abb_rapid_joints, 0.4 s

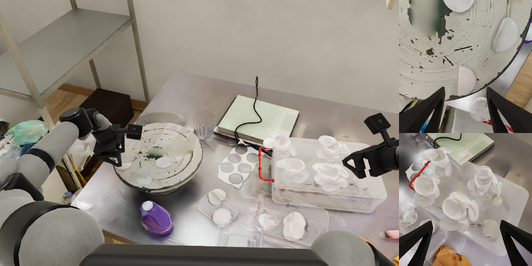R joints 8 55 33 -121 27 59 -49, 487 -397 254, 64 30 -71, 43 -90 1, 90. L joints -47 41 -39 -67 -13 8 -76, 549 289 169, 2 -23 -97, -100 -6 -1, 55. Camera -92 -7 906, 71 5 -70, 4 -100 -3
T_ROB_R: MoveAbsJ [8.5,55.0,32.5,-121.5,26.7,58.6,-48.8], vmax, fine, tool0;
T_ROB_R: g_MoveTo 89.6;
T_ROB_L: MoveAbsJ [-46.6,41.1,-38.7,-67.1,-12.8,7.5,-76.3], vmax, fine, tool0;
T_ROB_L: g_MoveTo 55.5;

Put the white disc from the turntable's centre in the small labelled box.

T_ROB_R: MoveAbsJ [8.3,55.0,32.8,-121.2,26.5,58.6,-48.6], vmax, fine, tool0;
T_ROB_R: g_MoveTo 89.7;
T_ROB_L: MoveAbsJ [-46.8,39.5,-38.9,-65.8,-15.1,4.9,-76.7], vmax, fine, tool0;
T_ROB_L: g_MoveTo 57.0;
